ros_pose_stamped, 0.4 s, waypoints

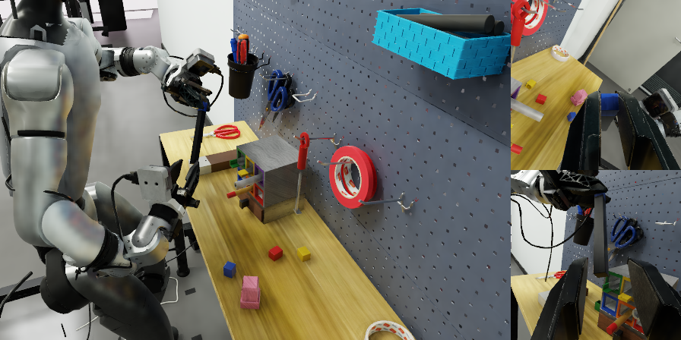R 189 -63 202, 48 80 36, 83 -55 11, 31. L 236 28 277, 34 -93 -15, -75 -36 55, 12. Camera 162 -711 605, 20 81 -55, 97 -24 0
right_pose: {position: {x: 0.1893, y: -0.0633, z: 0.2019}, orientation: {x: -0.476, y: -0.309, z: -0.740, w: 0.361}}
right_gripper: {position: 0.0310}
left_pose: {position: {x: 0.2361, y: 0.0284, z: 0.2768}, orientation: {x: 0.722, y: -0.234, z: 0.400, w: 0.514}}
left_gripper: {position: 0.0120}

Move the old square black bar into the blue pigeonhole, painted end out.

right_pose: {position: {x: 0.1871, y: -0.0646, z: 0.1980}, orientation: {x: -0.484, y: -0.313, z: -0.733, w: 0.360}}
right_gripper: {position: 0.0316}
left_pose: {position: {x: 0.2253, y: 0.0276, z: 0.2353}, orientation: {x: 0.695, y: -0.387, z: 0.486, w: 0.362}}
left_gripper: {position: 0.0000}
